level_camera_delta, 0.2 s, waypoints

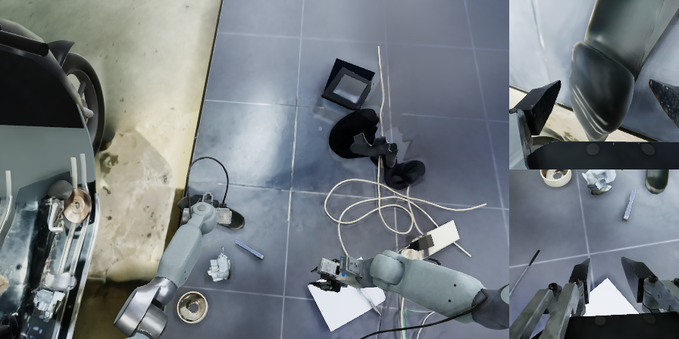R 157 1280 265, -56 82 12, 22 1 98, 36. L -201 1452 558, -6 89 45, -7 44 -89, 92. Camera 1670, -2 89 45, 100 2 0

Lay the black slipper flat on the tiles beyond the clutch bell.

R500500500500500500501 L501500499500500500499
